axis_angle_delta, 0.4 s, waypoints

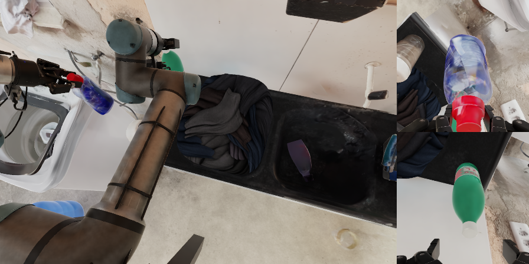R 836 -94 361, 57 16 -81, -25 97 1, 87. L 619 137 407, 44 -31 -84, 60 80 2, 46. Camera 389 -446 960, 26 20 -94, 28 -95 -13

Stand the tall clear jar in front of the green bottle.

right position: -14.4 -3.5 -4.5; rotation: 0.18 -0.28 0.94 16.0; gripper: 8.7
left position: 0.0 0.0 0.0; gripper: 0.5
